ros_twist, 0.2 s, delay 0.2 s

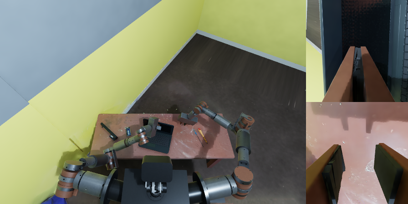R 550 -246 78, 12 21 -97, -18 -96 -23, 29. L 475 -21 176, 52 -43 -74, -75 17 -63, 0. Camera -129 12 1384, 57 1 -82, 3 -100 1

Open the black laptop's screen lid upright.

right_twist: {linear: {x: -0.001, y: -0.011, z: 0.019}, angular: {x: 0.01, y: 0.01, z: 0.00}}
right_gripper: {position: 0.041}
left_twist: {linear: {x: 0.058, y: -0.010, z: -0.009}, angular: {x: 0.00, y: 0.00, z: 0.00}}
left_gripper: {position: 0.000}
